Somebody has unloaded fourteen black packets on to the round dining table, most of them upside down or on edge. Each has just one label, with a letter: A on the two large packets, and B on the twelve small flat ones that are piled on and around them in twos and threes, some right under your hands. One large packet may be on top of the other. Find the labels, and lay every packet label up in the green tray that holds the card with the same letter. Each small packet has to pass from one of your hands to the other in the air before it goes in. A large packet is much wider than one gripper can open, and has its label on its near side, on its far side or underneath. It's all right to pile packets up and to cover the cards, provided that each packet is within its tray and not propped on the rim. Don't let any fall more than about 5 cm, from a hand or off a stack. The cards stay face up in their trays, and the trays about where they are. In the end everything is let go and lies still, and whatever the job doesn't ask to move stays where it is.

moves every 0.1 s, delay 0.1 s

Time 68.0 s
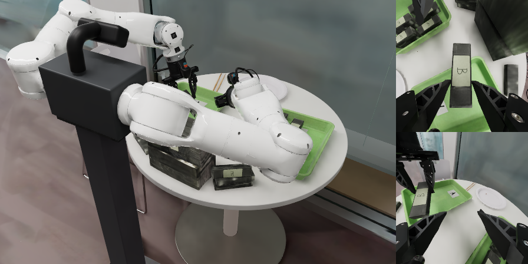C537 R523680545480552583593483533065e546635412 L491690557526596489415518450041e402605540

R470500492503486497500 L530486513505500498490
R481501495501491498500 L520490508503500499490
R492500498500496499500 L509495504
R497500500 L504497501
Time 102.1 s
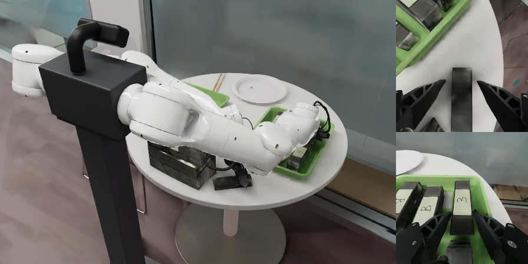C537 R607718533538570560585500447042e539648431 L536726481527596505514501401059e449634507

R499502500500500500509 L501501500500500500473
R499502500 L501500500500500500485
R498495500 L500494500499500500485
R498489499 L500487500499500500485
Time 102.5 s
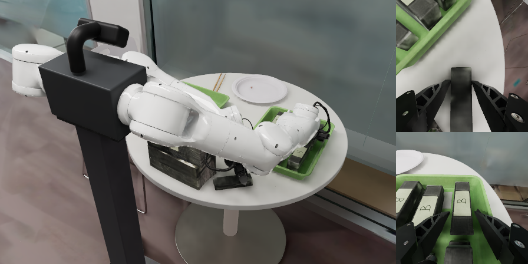C537 R607718533538570560585500447052e539647430 L536726481527596505514501401042e449634507

R497479497 L501477500
R495473495501499501500 L501471499
R494471494505498504500 L504472502
R494474492507497506500 L506476505
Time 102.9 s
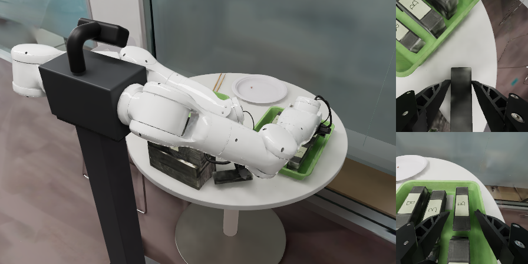C537 R606710531536570562585502448052e541645425 L536718481527596504514500401042e448630510

R492478489509496508500 L510474512497499499490
R490480489511495510500e501498475 L514471516495499498490
R489482489511494510507e499499477 L516469522495498496490
R489481489511495510507 L515469522495498496490
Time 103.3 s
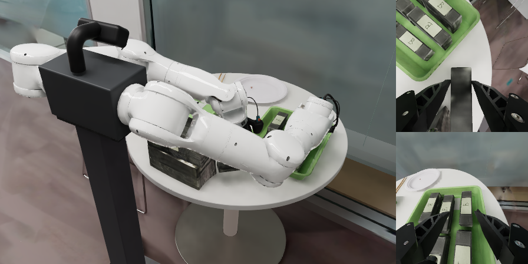C537 R602701527523565573587519455054e543643415 L540708486528596500515496401042e448626512

R486481491511495510507 L513470523494498495490
R484482492511495509500 L511470523493497494490
R482483493512495510506 L508472524493497493490e488480517
R481483493511495510500 L508472522493498492490e487479517
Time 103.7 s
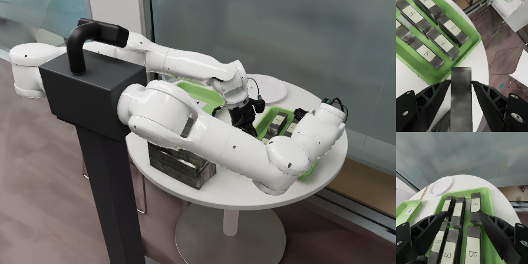C537 R596693524509554584586538466062e543641407 L545696495535593492517485403042e444621518

R479484495511495510500 L504474524493498492490
R477484496511495510500 L502475524492498492490
R475486497511495510500 L501474523491498490490
R474485498511495510500 L501474523491498489490
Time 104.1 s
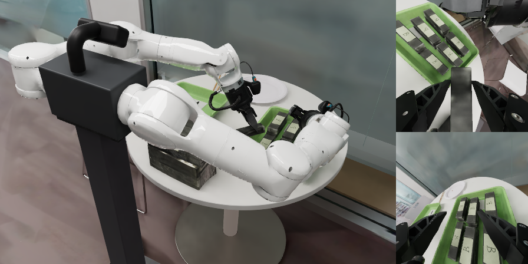C537 R587686522495540592581555480065e542640402 L546686504546587483518473405042e437616525

R471486499511494510500 L498477524490498489490e474494518
R470486500511494509500 L496478522489498488490e473495517
R468487501511495510500 L493479526490498487490
R467487502511495510500e492512493 L492480525489498487490
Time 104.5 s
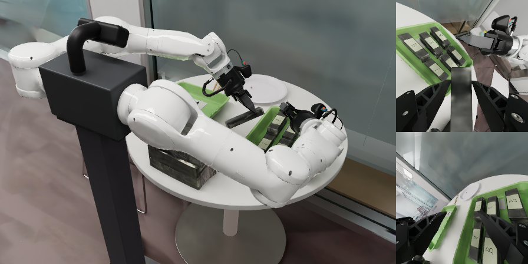C537 R576680522483523596573568496065e540641398 L546677514561574473514456411042e426616532

R464488503511494510500e491515495 L490481524488498486490
R462488504512495510500 L489481525488497484490
R461488505512495510500 L487482526487497484490
R458489506511494511500 L486482525486498483490
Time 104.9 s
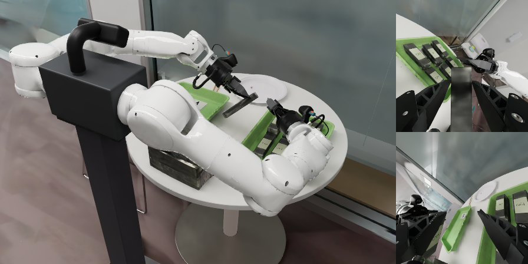C537 R561675523474504597562577513065e537646396 L542669524576554464505440420042e414620537

R457489508511494511500 L484484528486498482490
R455489509512495510500 L482486530486498482490
R453490509512495510500 L480487531485497481490
R451491509511494511500 L479486531484497480490
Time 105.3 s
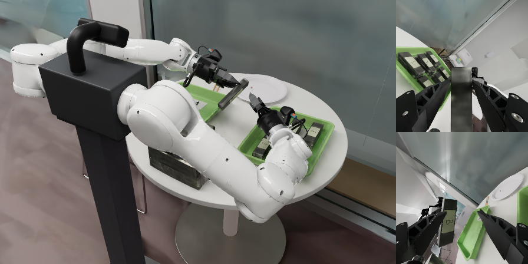C537 R544670527468484593549581531065e533653398 L535662534587523457488425435042e405628537

R455492510510495510500e480526509 L478490529485498482490
R459493509509495509500e479526510 L480491527487498484490
R472495506506497506500 L487494518491498488490
R484496504504498503500 L492496512494499493490
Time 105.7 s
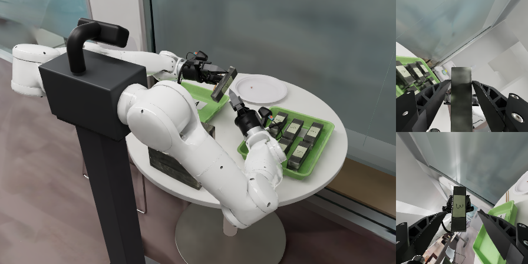C537 R527667530465467588536582545065e526662401 L527658545590493458470419450042e404636535

R492498502 L497496505497500496490
R496500501 L499497503
L500497501
L500497501
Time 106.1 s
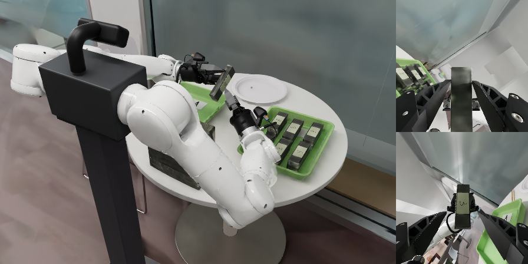C537 R524667531464465586534581547065e525664402 L525657547590487459467419452042e405638534

L500497500
L500496500
L500497500
hold
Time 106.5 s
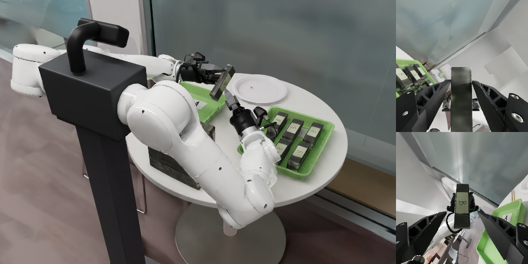C537 R524667531464465586534581547065e525664402 L525657546590487459466419453042e405638534

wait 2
R497496509
R493492519
R491489524
R490489524
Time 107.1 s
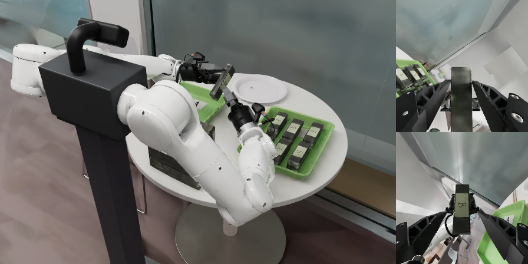C537 R522665536465464586534581547065e524665405 L525657547590487459466419453042e405638534

R493492517500500500492
R495496511500500500492
R498499505499500500463
R499500502499500500467
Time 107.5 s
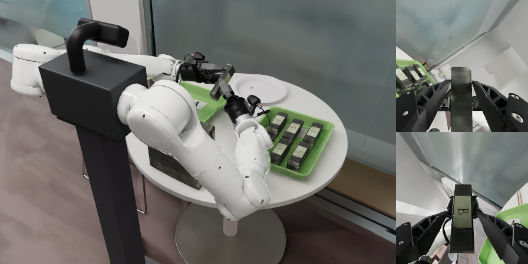C537 R519662542465464586534581547052e524667410 L525657547590487459466419453042e405638534

R500500500500500500481
R500499500500500500485
R500499500500500500485 L500501500500500500521
R500500500500500501485 L500501500500500500521
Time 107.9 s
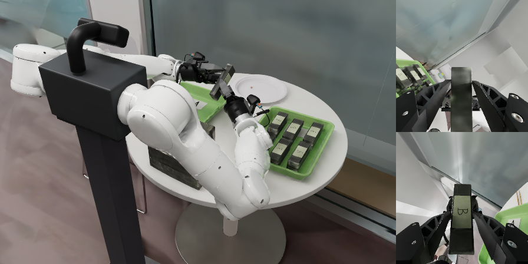C537 R519662543465465587534581547041e524667410 L525657547590487459466419453044e405638534

L499500500500500500516
hold
L494502503
L489502505
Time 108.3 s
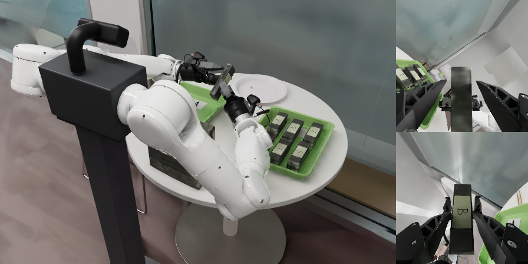C537 R519662543465465587534581547041e524667410 L525656547590486459466419453061e404638534

R503503499497501498490 L479505508
R506507498494502495490 L473507508501499501500
R513514494488504490490 L467510501505496503500
R518520491483505486490 L464510491509494503500
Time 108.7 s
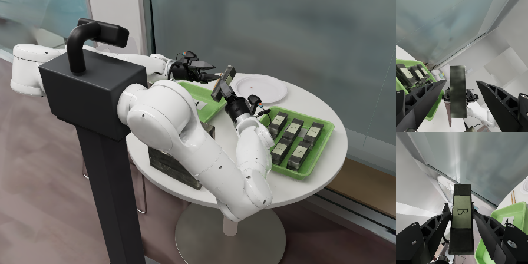C537 R521665542465473590539583540041e525665407 L516658550591488461468420450061e396637535

R521521489481506484490 L461510479511492503485
R521522489480506484490e511481479 L459511473513491504485
R520523488480506484490e509482483 L457510470514491505475
R522521488480506484490 L459509470514491504483e441488479
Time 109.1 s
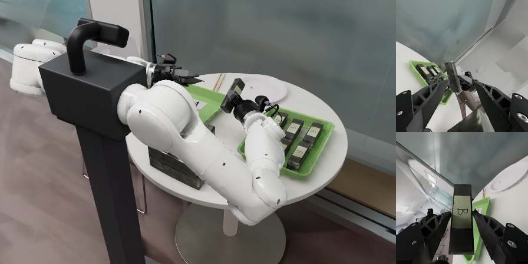C537 R530675538472508596560580511041e531656399 L500662545596499473480430432045e371633533

R522522489480506484490 L458510470513490504475e445488475
R521521490480506484490 L458509471513490504483
R521521490480506483490 L459508472514490504475
R521521490480505483490 L458510471513490504483
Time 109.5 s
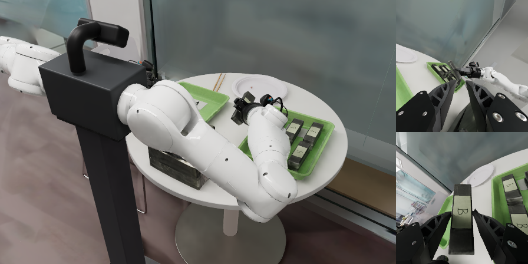C537 R540686533487542590576562482041e535650396 L483666536599509490497446416012e349626523

R521522489480505484490 L458511471513490504494
R522521490481506484490e500508515 L458511472513490505500
R521521491480506484490e499512520 L458511473512489505500
R521520491480506484490 L458511473513489504500
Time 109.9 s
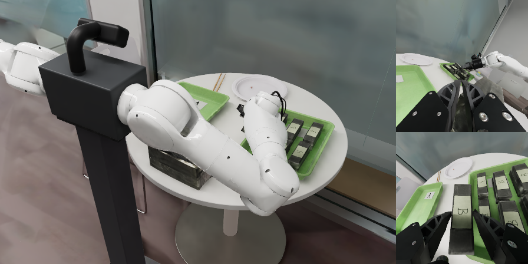C537 R549697528507568573585533460041e536650401 L465670527598515509514466407000e335616511

R519517493483505486490 L462510475511491504500
R517518493484505488490 L466510478509491504500
R512513495489504491490 L477507485506494502500
R507507498494502495490e505494510 L485506489502496502500
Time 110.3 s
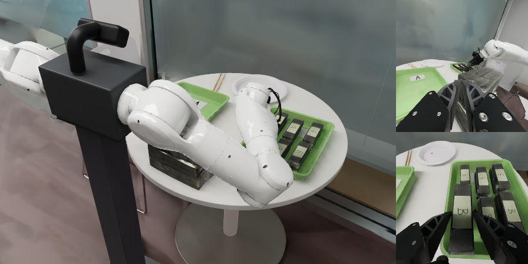C537 R557704524527581553586505449041e536653410 L451673518596516525527484405000e329608503

R504504499497501498490e507491504 L493503496
R504501499 L498501497
R502500500
R502500500
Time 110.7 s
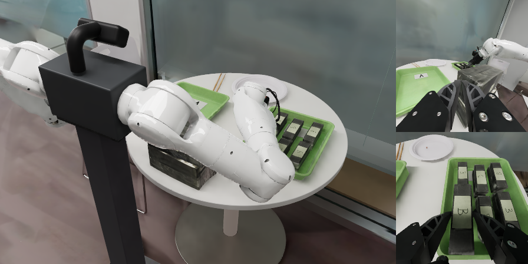C537 R558706524530582549585501448041e537652412 L449674517595517528530485406000e329606501

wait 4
R503512503
R505525506
R504531505
R504529504
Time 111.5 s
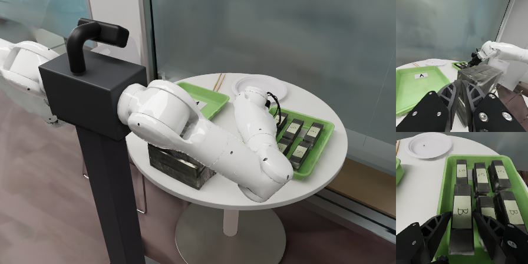C537 R560712525530582549585500447041e536653414 L449674517594517528530485406000e329606501

R502520502
R500513501
R500506501500500500514e504495501
R499503500500500500512e505494500
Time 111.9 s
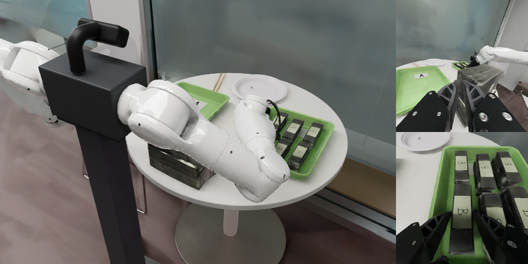C537 R560719526530582549585501447042e535655415 L449674517594517528530485406000e329606501

R500501499500499499509
hold
R499494499
R498487498
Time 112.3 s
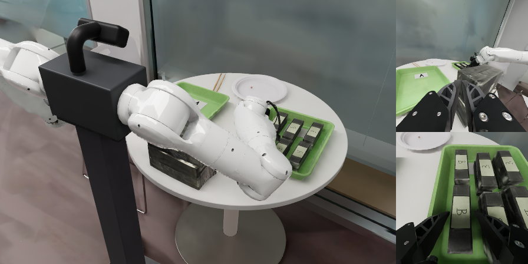C537 R560719526530582549585500447052e537653415 L449674517594517528530485406000e329606501

R497477496
R496469495501499500500
R487463488506496500487
R479460480510493500487
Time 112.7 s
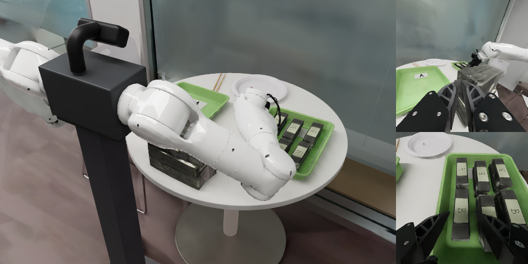C537 R559709524530581551586501448050e538649410 L449674517594517528530485406000e329606501

R469462471513489500479
R464462467516487499486
R462468463515487499479
R460471463514486499486
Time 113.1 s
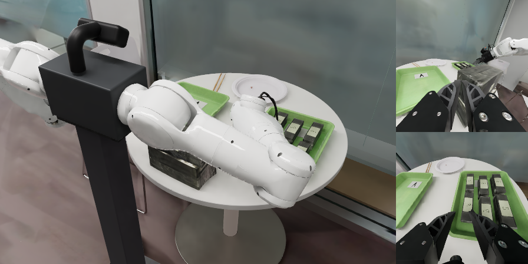C537 R548693513522567571592511462024e541628391 L449674517594518528530485406000e329606501

R460476463514486499479
R460481461514486500485
R460487459513487500500
R462488459513488500500
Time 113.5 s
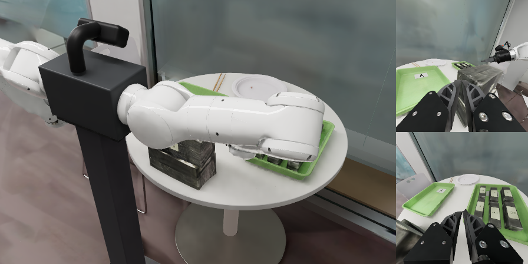C537 R533680499507546588597515484000e539596384 L449674517594518528530485406000e329606501

R462491460513488501500
R464493461513488500500
R467498465512489500500
R473501468510491501500
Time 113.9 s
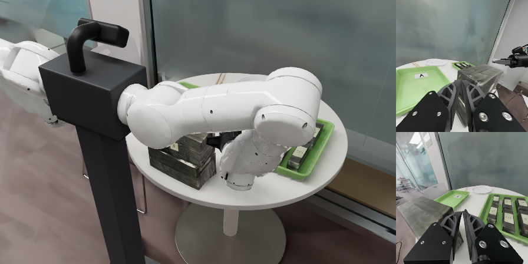C537 R518674485491526596599516505000e537587385 L449674517594518528530485406000e329606501

R482502478507494501500
R490503486504496500500
R495501494
R498502497e497502494
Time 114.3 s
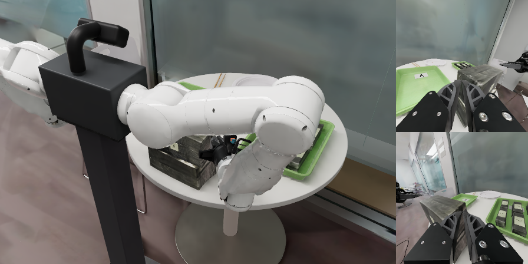C537 R511674477483516597598515515000e537590384 L449674517594518528530485406000e329606501

Re497501495
hold
hold
hold
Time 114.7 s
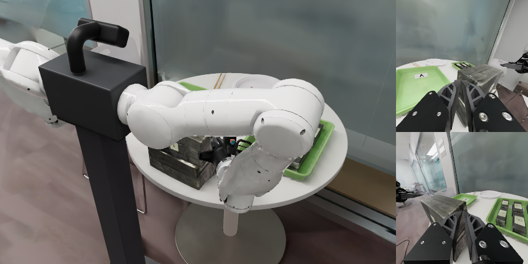C537 R511674477483516597598515515000e537592383 L449674517594518528530485406000e329607502

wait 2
R499513501 L502513498
R497525503 L504526496
R495532503 L505533494
R495532503 L506533494
R493528504 L508529493
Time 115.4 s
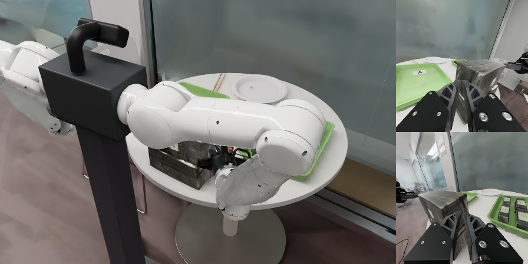C537 R509683478482515597598515516000e539602382 L450683515594517528530485406000e332615507

R490524505 L510525493
R490515505 L510515494
R491507504 L508507494
R491502505 L509502494
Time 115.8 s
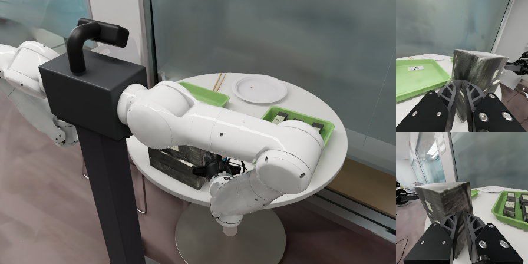C537 R506691480482516597598515515000e540613382 L454691512594517528530485406000e337624511

R489500506 L511501493
R492496504 L507497495
R493494502 L504493495
R494486501 L503485496
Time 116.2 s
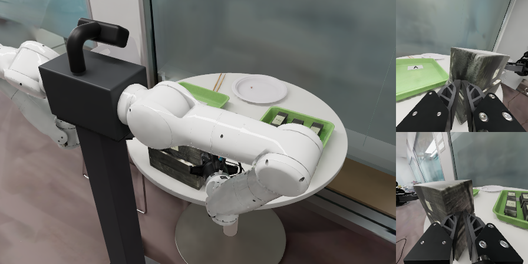C537 R504692481484517597598515514000e540613382 L456692512594519529532486406000e338626512

R495480501 L504479496
R496473505 L505471500
R496467509 L505466504
R496465517501498501500 L506464512
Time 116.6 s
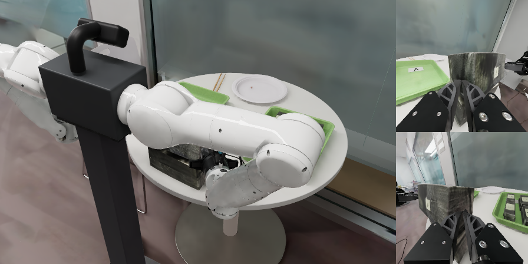C537 R505685482484518597598515513000e540607382 L456685512594520529532485406000e335620510

R495467523500498502500 L506465518499501498500
R495474532498499503500 L507472527498500500500
R496481539497499503500 L508480534497500502500
R496486546497498504500 L509486541496500502500
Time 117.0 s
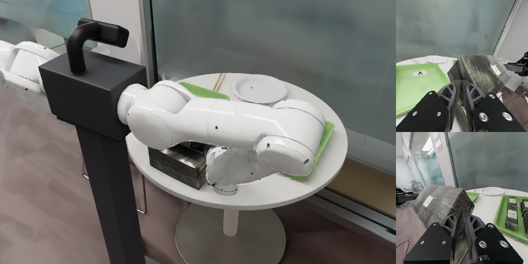C537 R505677492484522596598518512000e539602382 L457676522593523529534482408000e332613507

R496489549496498505500 L509490544495500503500
R497490550496498505500 L509492545495500503500
R498490550496499505500 L510491545495500503500
R498490551496499505500 L510492545495500503500
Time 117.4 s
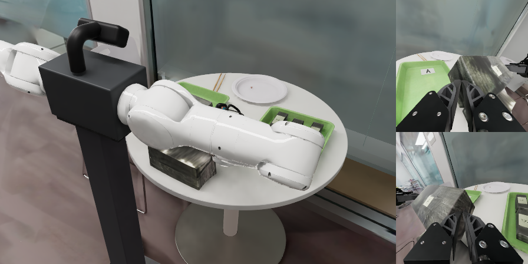C537 R506676511482531593596526509000e541615385 L458676541590533529538476411000e332612507

R498489551496499505500 L510491545495500503500
R498490550496499505500 L510492544494500503500
R499491550496499506500 L511491544494500503500
R499492550496499506500 L511491544495500503500
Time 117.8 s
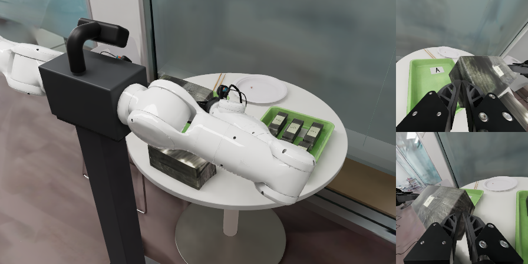C537 R507676530480539590594533506000e542634396 L459676561586543528542471414000e336615512

R499492550495500506500 L511491544495500503500
R499492549495500506500 L511492544494500504500e521517519
R499493549495499506500e489525553 L512492544494500504500e524518520
R498501549494499506500e486522553 L512498545494499502500
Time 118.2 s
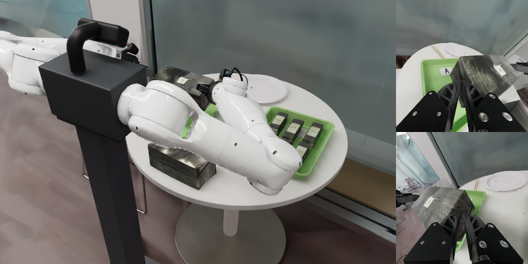C537 R509675550478546586592540502000e540647415 L460676580581553526547467418000e344620520

R498507549494500506500 L511505545494500503500
R497522545494499506500 L511519541493500504500
R497534542494499506500 L511530538493499504500
R495539533493499506500 L509536529494500503500
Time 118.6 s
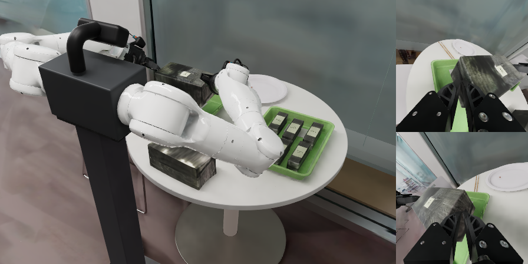C537 R510682569475552582589546497000e534653435 L462683599576561522552464422000e357625529

R494535527494499505500 L509532523494500503500
R495523517497499503500 L508521513496500502500
R494513511498499502500 L509510507498500500500
R493503506 L509501502
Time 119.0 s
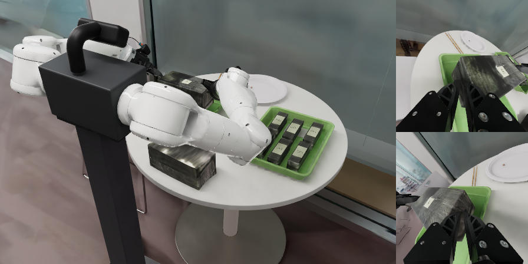C537 R511696578473557577586550493000e529653447 L462696608571567520555463426000e369630534

R493499503 L508497498
R493497502 L508495496
R493497502 L508495496
R493497501 L508495496
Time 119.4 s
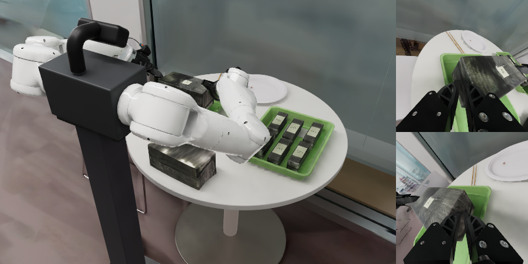C537 R511697579473558577586550492000e528653448 L462697609571567520556463426000e371630534

R493497501 L508495496
R493497501 L508496496
R493497501 L508496496
R493497501 L508496496
R493497501 L508496496
R493497501 L507496496
R493497501 L507496496
R493497501 L508496496
R493497501 L508496496
R493497501 L507496496
R493497501 L507496496
R493504501 L507502496
R493510501 L507509497
R495521499 L505520497
R497528498 L502527498
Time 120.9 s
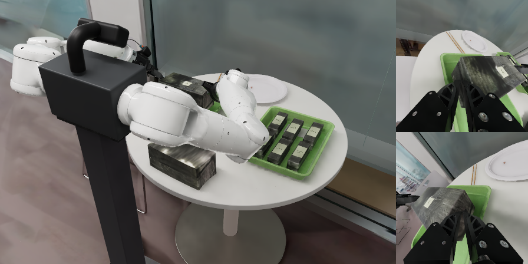C537 R511699579473557577586550493000e528654449 L463699610572567520555462426000e373631534

R497527497 L501526498
R498523498 L501522499
R498514500 L502513499
R498509500 L502508499
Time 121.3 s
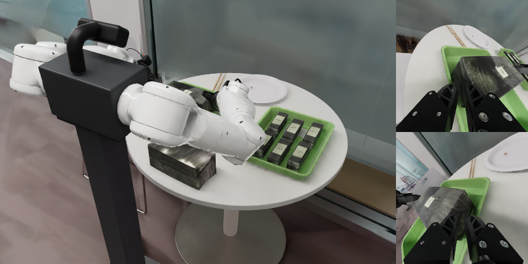C537 R511709578472557577586551494000e526655449 L462709609573566519554462425000e377635534

R502504498 L498504501
R505502495 L493503503
R510500492 L489501506
R514498491 L486499510
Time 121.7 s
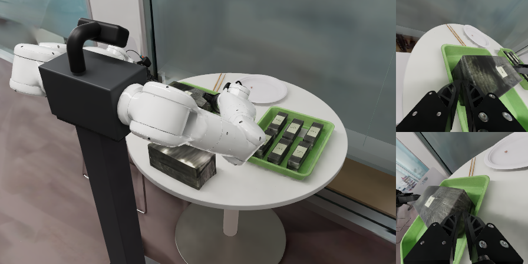C537 R512710577471557577586551495000e526655449 L462710610573566518553461425000e378636535

R511495493 L489494509
R506491496e502502494 L493491506
R506484494e503502491 L494485503
R509479492 L492481502
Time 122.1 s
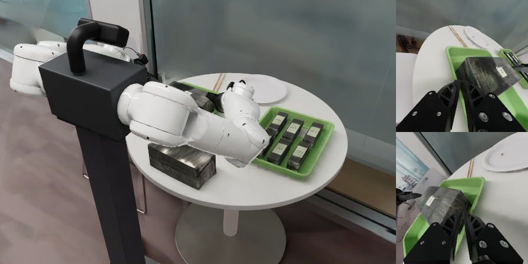C537 R514707575471557577586551495000e529655445 L458707612573566518553461425000e377634535

R508472479499501500500 L494478489499501500500
R505467466498502501500 L497478475498501501500
R503466453498502500500 L500481459498502501500
R500467446498502500500 L503484448497503500500
